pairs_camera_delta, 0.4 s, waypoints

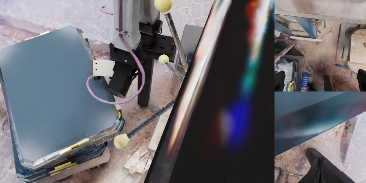R -80 -60 834, -34 12 93, -3 -99 12, 0. L 458 42 369, -10 82 57, -97 -21 13, 90. Camera 1128, 0 -47 -89

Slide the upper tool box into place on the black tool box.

R: position x=-12 y=+2 z=-6 rotation rx=-2.1 ry=-4.7 rz=+3.1
